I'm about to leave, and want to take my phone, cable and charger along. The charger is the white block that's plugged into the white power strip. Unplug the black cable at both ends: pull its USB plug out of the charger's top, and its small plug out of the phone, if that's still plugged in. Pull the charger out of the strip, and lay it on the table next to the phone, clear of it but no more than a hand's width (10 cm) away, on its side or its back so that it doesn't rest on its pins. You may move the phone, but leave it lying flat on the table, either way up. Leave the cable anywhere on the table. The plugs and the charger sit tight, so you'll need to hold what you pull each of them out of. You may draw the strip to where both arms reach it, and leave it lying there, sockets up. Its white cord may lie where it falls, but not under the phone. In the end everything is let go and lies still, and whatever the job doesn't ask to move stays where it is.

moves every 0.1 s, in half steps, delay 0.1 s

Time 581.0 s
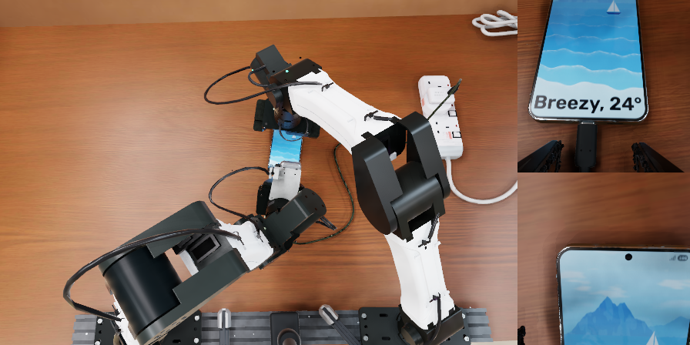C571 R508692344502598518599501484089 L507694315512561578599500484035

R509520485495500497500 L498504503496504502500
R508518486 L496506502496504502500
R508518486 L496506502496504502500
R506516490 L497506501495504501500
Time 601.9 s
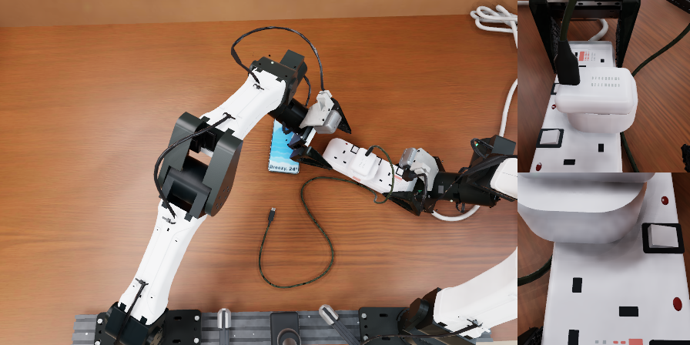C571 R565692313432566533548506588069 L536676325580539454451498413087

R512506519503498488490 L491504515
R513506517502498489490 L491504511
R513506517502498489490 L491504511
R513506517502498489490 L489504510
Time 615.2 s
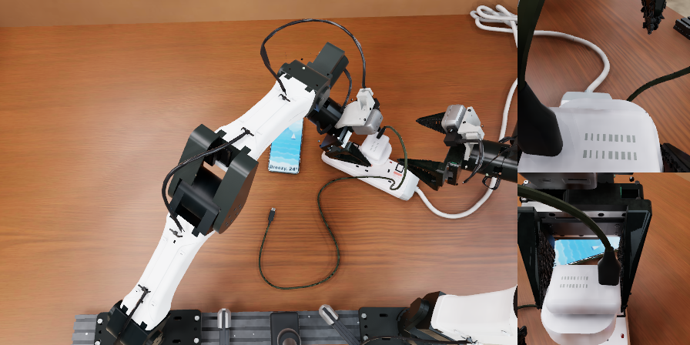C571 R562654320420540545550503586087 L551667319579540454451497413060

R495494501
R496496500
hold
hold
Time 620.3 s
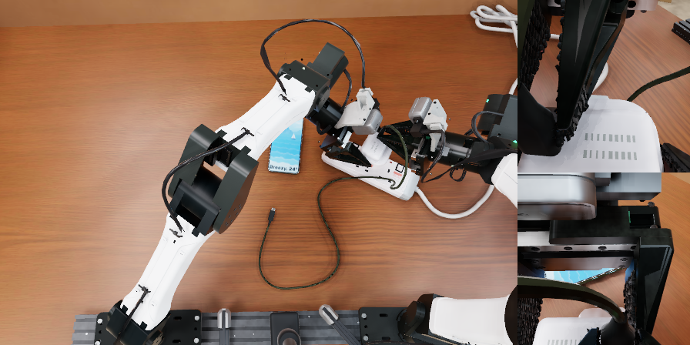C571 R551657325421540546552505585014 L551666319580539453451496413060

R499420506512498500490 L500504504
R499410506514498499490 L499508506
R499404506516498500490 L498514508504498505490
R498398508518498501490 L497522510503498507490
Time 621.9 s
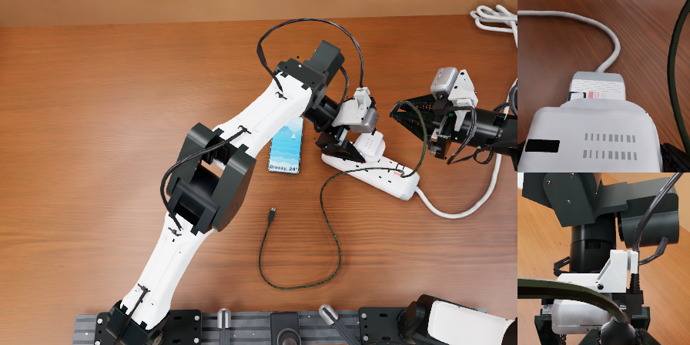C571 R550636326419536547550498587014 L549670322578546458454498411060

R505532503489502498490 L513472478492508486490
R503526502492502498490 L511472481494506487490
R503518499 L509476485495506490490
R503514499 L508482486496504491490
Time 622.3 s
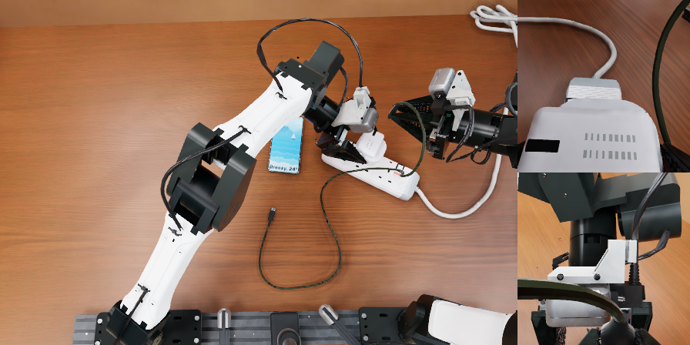C571 R550638326419536546550501587014 L550668321579543456453497412060

R503514499 L507482492500502493490
R503512499 L504488498
R501510498 L502488501
R499506497 L501486503
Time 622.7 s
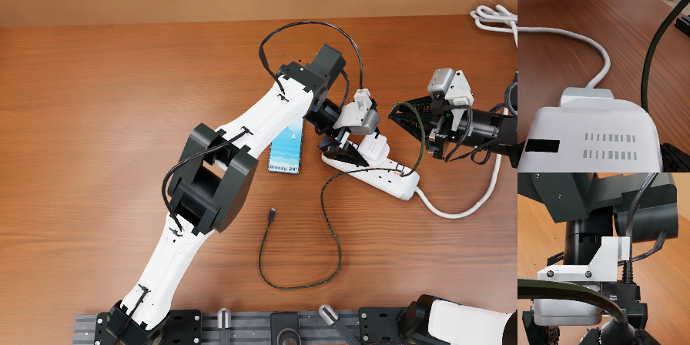C571 R550639326420538546551501586014 L551668320579540454451496413060

R499506497 L501488503
R499504497 L501488503
L501490503
L499490502
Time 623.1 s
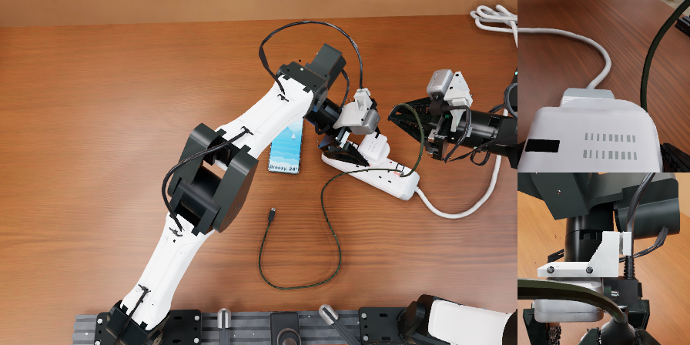C571 R550639326420538546551502586014 L551668320580540454452497413060

L499490502
L499490502
L501494503
hold
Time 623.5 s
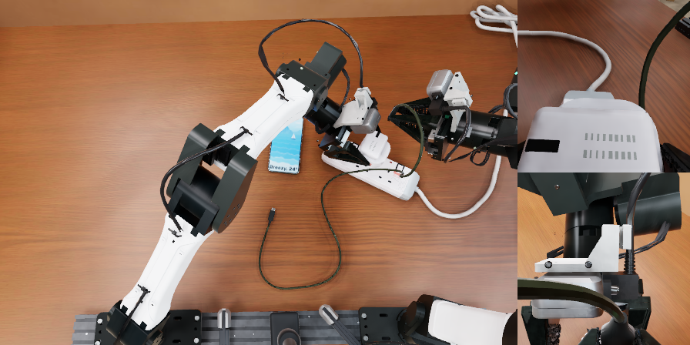C571 R550639326420538546551502586014 L551667320580540455452498412060

hold
hold
R508500486499500497490 L485502510503500507490
R518500474497498493490 L469502516505500510490
R532506454498496480490 L439502540517502518490
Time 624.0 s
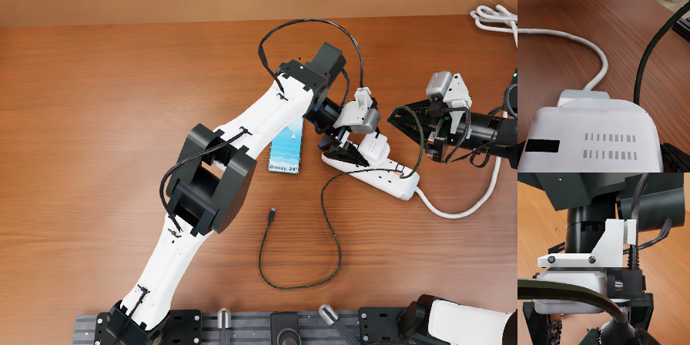C571 R550641323419540543550508586014 L549666318578541453451492413060

R544504447504492467490 L412508564528502524490
R528522458507488450490 L401526576537502532490
R509542473510482441490 L401558571540502543490
R494562471500484437490 L412578550537504555490
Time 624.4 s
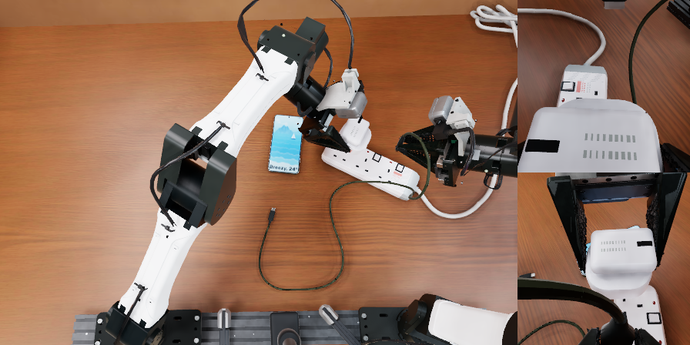C571 R554647314425555537548507587014 L536659326572557460454497411060

R482582461488484439490 L420578536536504561490
R484590460483488439490 L422568532533504565490
R489590463482492438490 L418554532535502566490
R492588463482494438490 L417538534538504565490
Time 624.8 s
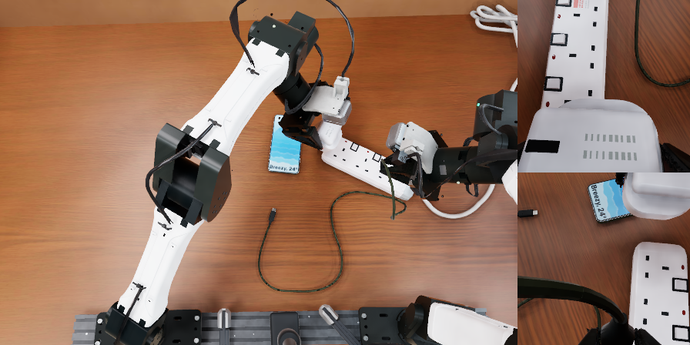C571 R548662306441578522537502593014 L525668329551581470454496411060

R494586464482496438490 L415528533540502566490
R496584467483498439490 L413518527539502568490
R499584471483500439490 L414516523539502568490
R503582479486504450490 L411520523536500568490
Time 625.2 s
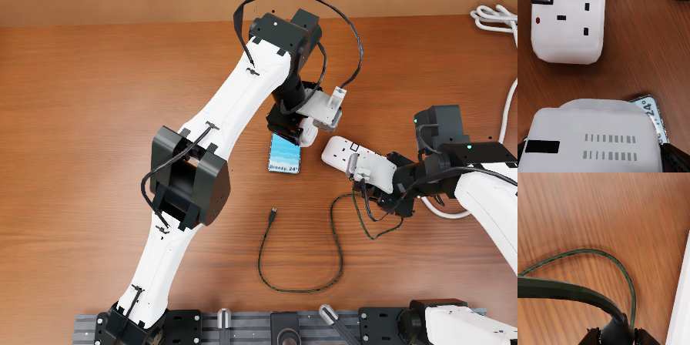C571 R544676298465593508529503596014 L514670333524596485453498412060

R509580485488506458490 L407524526535498570490
R512566496494508471490 L411522528536498568490
R511556502500506481490 L413516527535498566490
R509542505503506488490 L423508526531498556490
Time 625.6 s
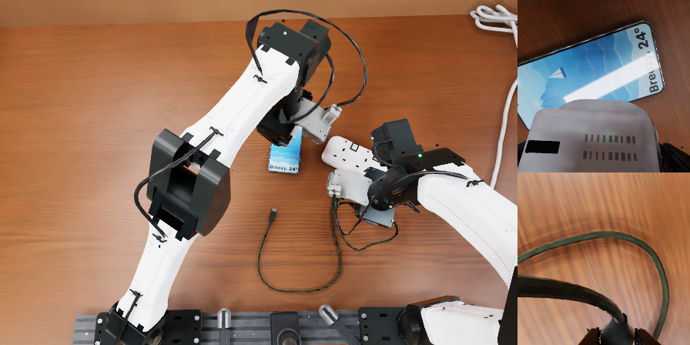C571 R544688296480598502529504596014 L503673334494600500453497412060

R507532504502504492490 L433502525528498550490
R504522505501504494490 L447500522521498538490
R501514505503504495490 L458498519516498531490
R500508507503504495490 L470498515513500522490
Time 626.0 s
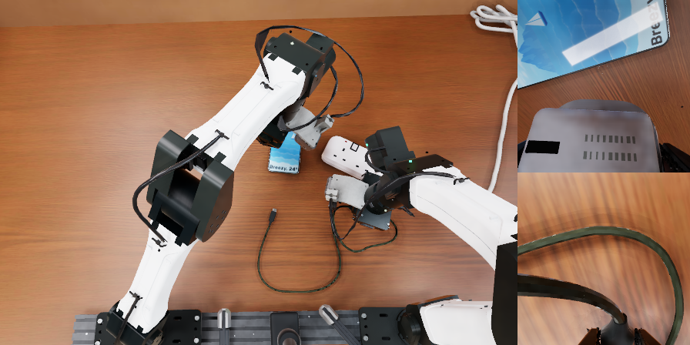C571 R545693295482598501530504595014 L497674336478597509454498411060

R500502507 L475500511509500517490
R502500508 L480500506508500514490
R501500510 L484498507507500511490
R499500509 L485498505505500510490
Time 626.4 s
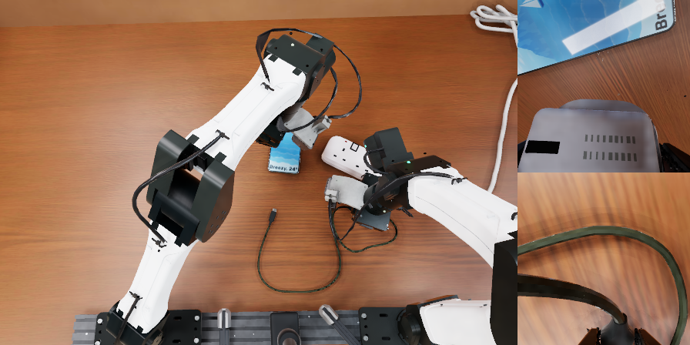C571 R545693295483599502531504595014 L496674337476596510454498411060

R499500509 L487498506505500510490
R501500505 L488498504504500509490
R500498504 L491500504503500507490
L495500501
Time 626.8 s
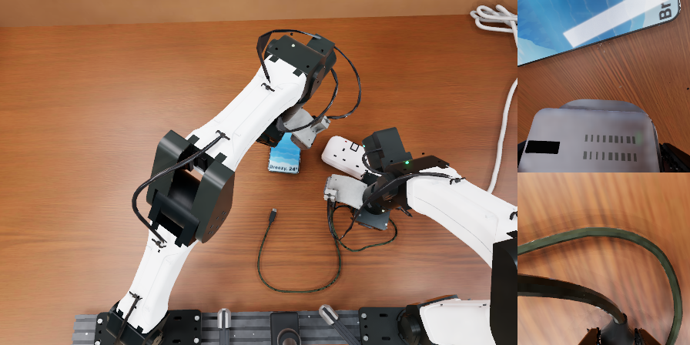C571 R545693296485599503532502595014 L495673337472595513454499411060

hold
hold
hold
hold
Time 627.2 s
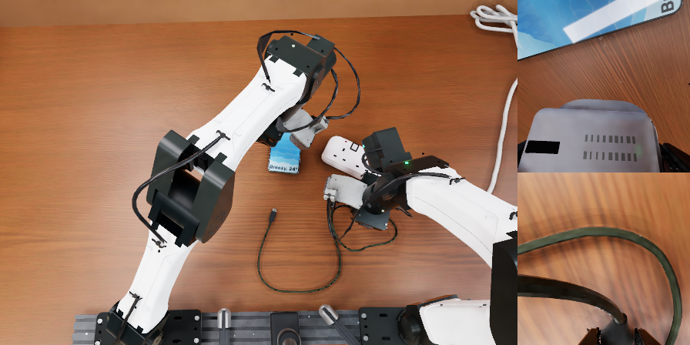C571 R545693296485599503532502595014 L494673338471595513454499411060

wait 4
R501498503502498501532 L478520505502500504490
R501498503502498501532 L455536513504500509490
R501498503502498501522 L434546516503500514490
L421544522505500515490
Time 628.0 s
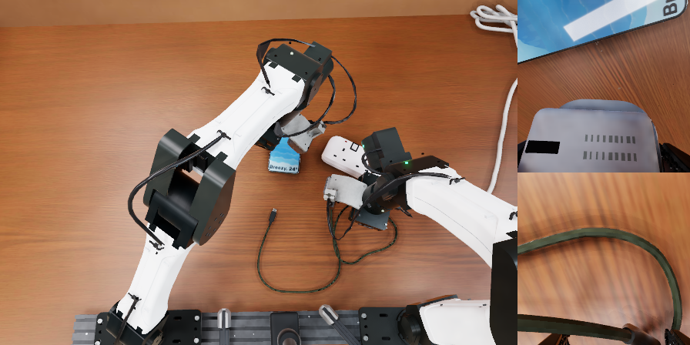C571 R545693296485599503532502595045 L492679337469594514454498411060

R499468502 L422538525505500515490
R499438502 L430532523506502513490
R497436510 L453518516504504509490
R501426517511504509500 L468516511502504508490
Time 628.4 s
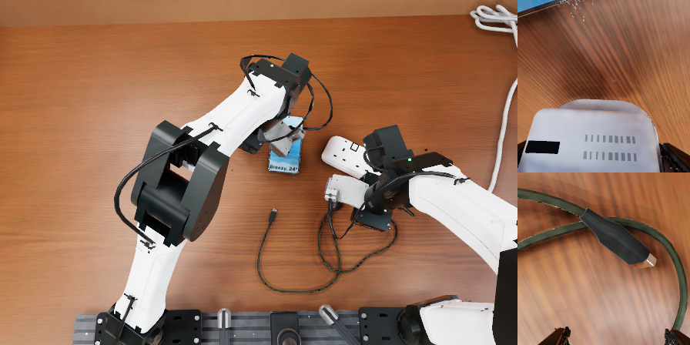C571 R545687296485599502531503595045 L482687340464592516455498411060

R510422503509508512500 L477518512501504505490
R507436500507506511500 L481514512
R510434503514510520500 L481520508
R515440495512512523500 L481524508
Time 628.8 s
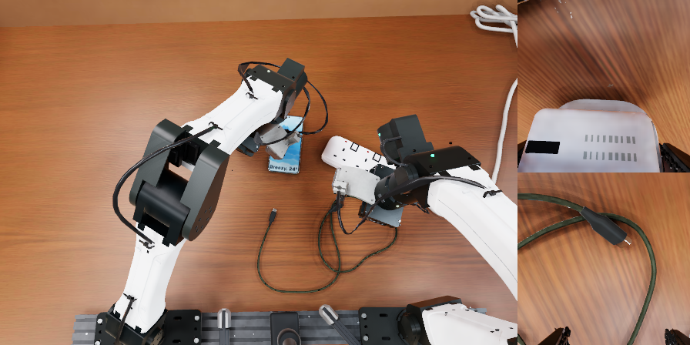C571 R547678295481598506535501594045 L481689340464591518454499411060

R518438490511514525500 L481528508
R507456492509508520500 L481526505
R503462495506504518500 L482526503
R504464493506504518500 L481526500
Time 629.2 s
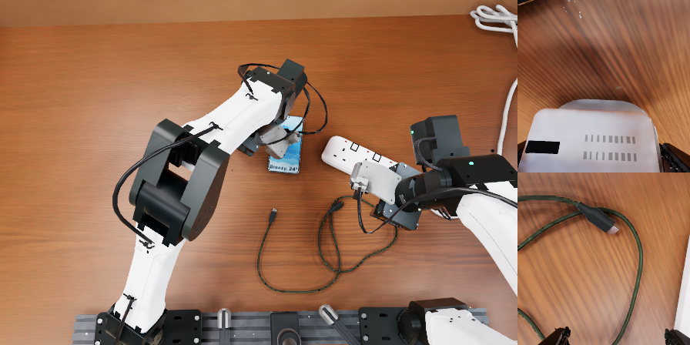C571 R550671294473596511541501591045 L481689341463591520454501411060

R507462497507506516500 L482526499
R504462500510506515500 L482526499
R502466501508504514500 L482526499
R501468498506504513500 L482524499493500503490
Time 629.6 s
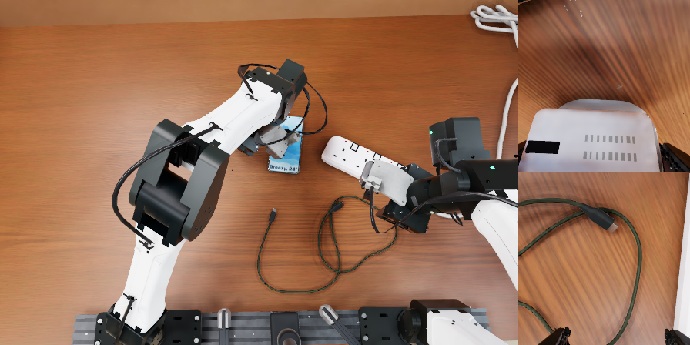C571 R552668293469594514545501590045 L481689341463591520453501412060

R501470498506504513500 L483524497495498501490
R503468499507504511500 L484524495495498501490
R500472500507502511500 L485524493493498503490
R499476502506500509500 L488524493493498503490
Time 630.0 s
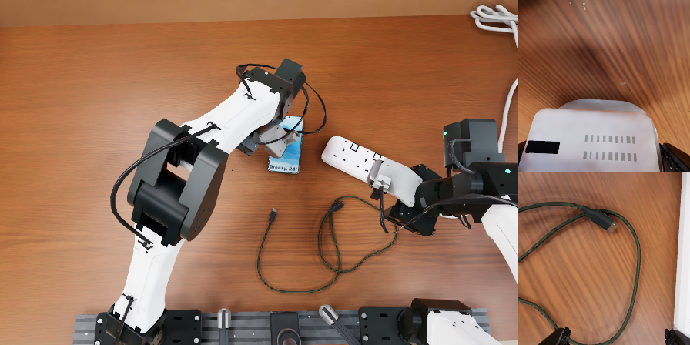C571 R553665292466592516547502588045 L481689342464591521453501412060

R497482501505500508500 L488522493493498503490
R497484501503500507500 L488522493493498503490
R497484501504500505500 L488524493493498503490
R496484502504500505500 L488524493493498503490
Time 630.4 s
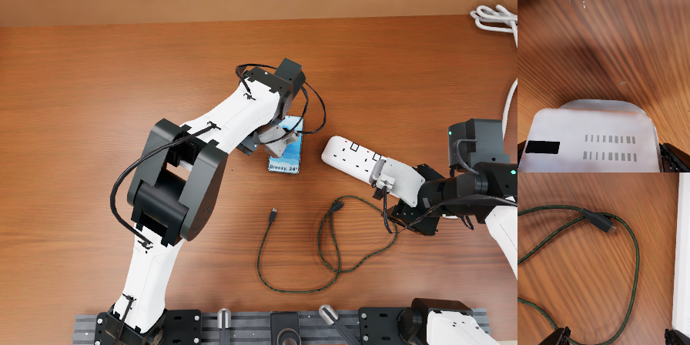C571 R553665292464592517546502589045 L481689342464591521453501412060

R498488503 L488524493493498503490
R499494502 L488524493493498503490
L490524494493498503490
L490524494493498503490
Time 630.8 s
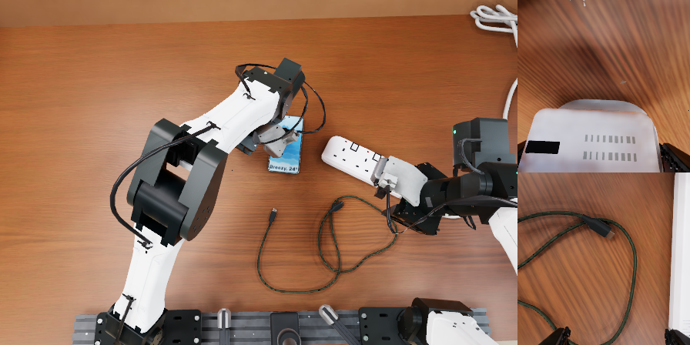C571 R552663293463591518546501589045 L481689342464591521453502412060

L490524494493498503490
L491522492493498503490
L491524492493498503490
L491524492493498503490
L491512492493498503529
L491502492493498503529
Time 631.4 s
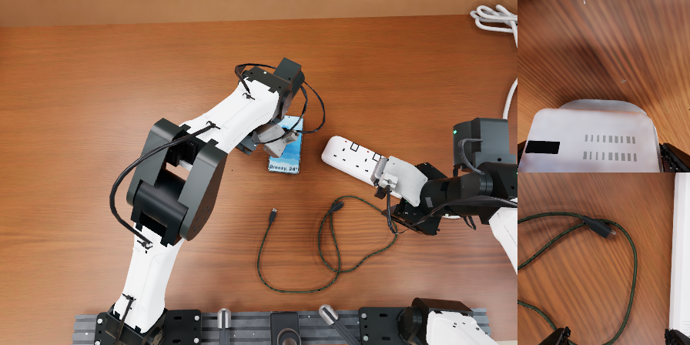C571 R552663293462591518546501589045 L480689342464591521454501411064

L494502494495500501523
L504494498
L514486497
L518478497
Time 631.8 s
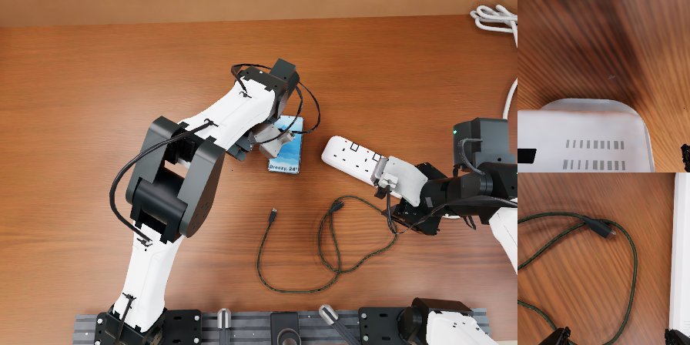C571 R552663293462591518546501589045 L478691342462591518455499411087

L527458498
L538442502
L552424510509502494500
L559420515510502492500
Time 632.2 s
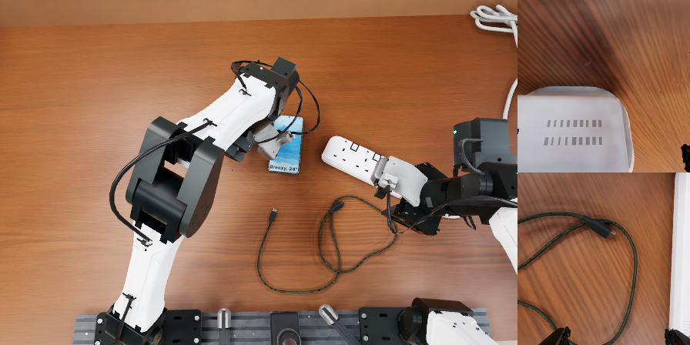C571 R552663293462591518546501589045 L477687340460590514455493411087

L558424509507502485500
L551430508502500478500
L536440503491500464500
L530444504486500450500
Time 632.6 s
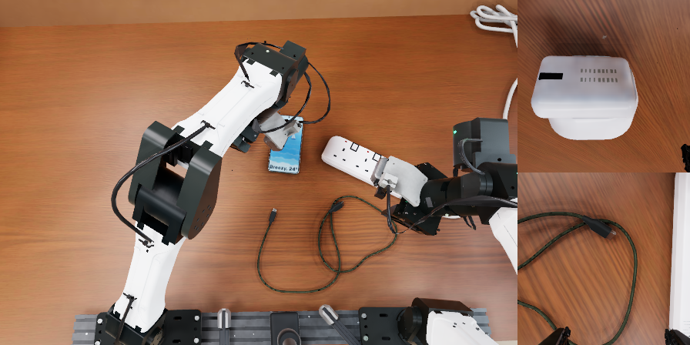C571 R552663293462591518546501589045 L481677340464593512454494411087

L517444506481500439500
L513434506478502433500
L524424507481504430500
L532424505484506430500
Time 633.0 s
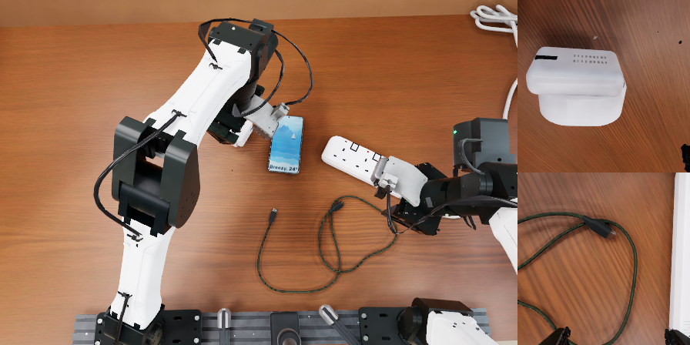C571 R552663293462591518546501589045 L476675341489599496458491410087

L537432504489508437500
L538442502491508445500
L538456502494508459500
L538466502496508467500
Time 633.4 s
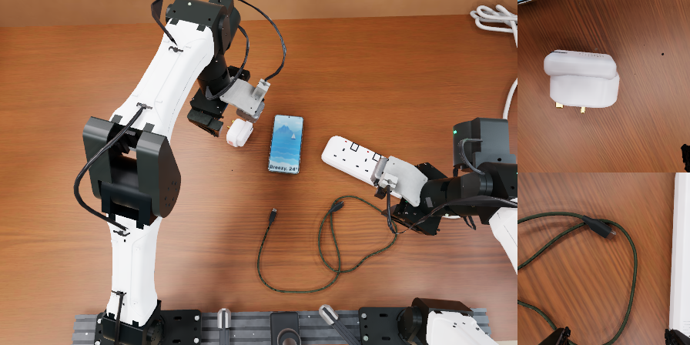C571 R552663293462591518546501589045 L476668341512599488457495410087

L534478502497508477500
L531480502500506484500
L527480505504504486500
L524478503504502489500
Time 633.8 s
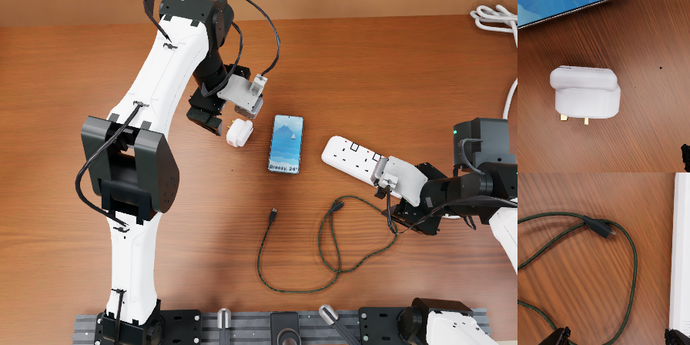C571 R552663293462591518546501589045 L478668341518597485455495411087

L523478505503502490500
L519480504505502491500
L515486502503502495500
L509494496
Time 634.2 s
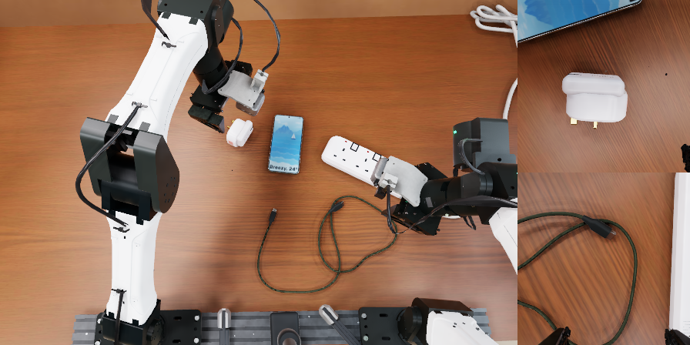C571 R552663293462591518546501589045 L480666341521597487455498411087

L507496500
L503496499
hold
hold
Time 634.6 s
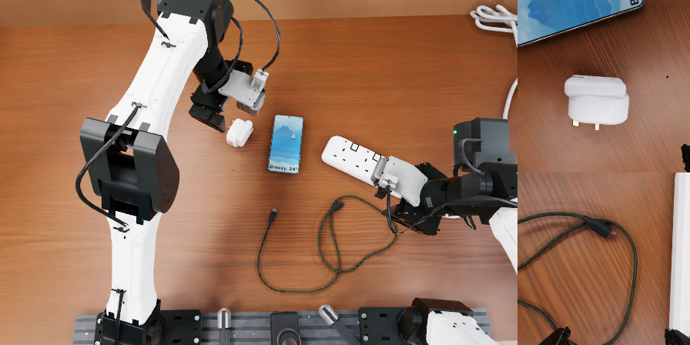C571 R552663293462591518546501589045 L480665342522597487455498411087

hold
hold
hold
hold
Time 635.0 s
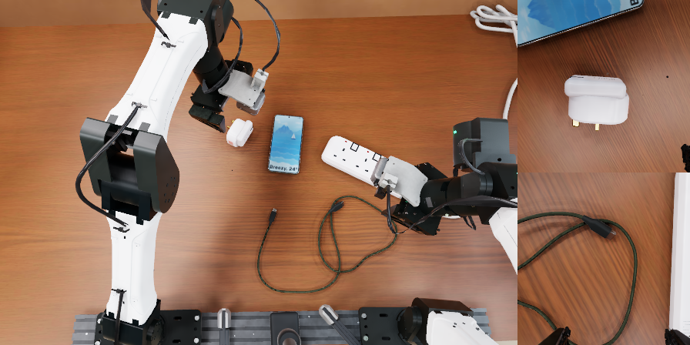C571 R552663293462591518546501589045 L480665342522597487455498411087

hold
hold
hold
hold
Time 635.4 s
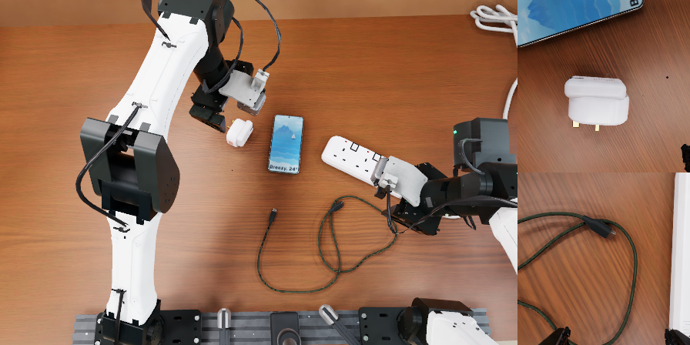C571 R552663293462591518546501589045 L480665341522597487454498411087

hold
hold
hold
hold
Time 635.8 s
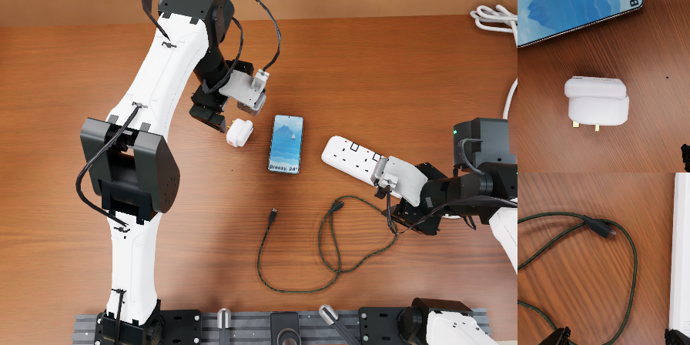C571 R552663293463591518546501589045 L480665341522597487454498411087

done
